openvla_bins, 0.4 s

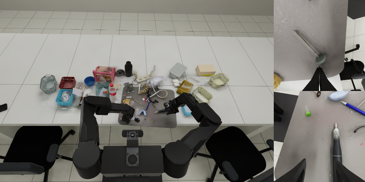R 249 169 1266, -52 56 64, -19 -81 56, 45. L -104 241 1285, -32 47 82, -27 79 -55, 1. Camera 1212, 3 -57 -82

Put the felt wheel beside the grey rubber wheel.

115 122 132 126 155 164 70 128 128 128 128 128 127 58
